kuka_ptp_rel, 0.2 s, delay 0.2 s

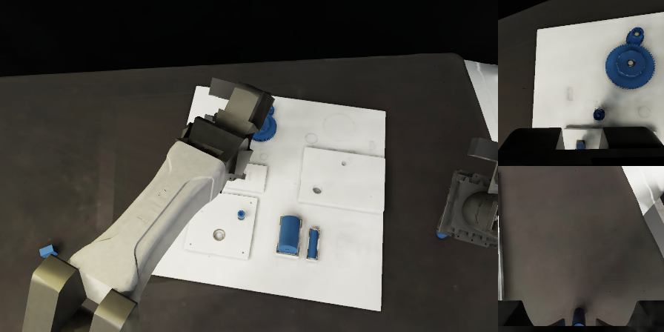R joints -20 97 61 -27 0 0, 338 -375 44, 44 -16 -88, -35 -94 0, 35. L joints -31 137 119 -45 -19 -11, 478 13 38, 53 6 -85, -22 -95 -20, 6. Camera 154 -14 735, 42 -4 -91, -7 -100 1

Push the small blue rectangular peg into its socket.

R: GRIP(35.2)
L: PTP_REL {A1 0.06, A2 -0.01, A3 -0.17, A4 0.17, A5 0.01, A6 0.05}
L: GRIP(0.0)
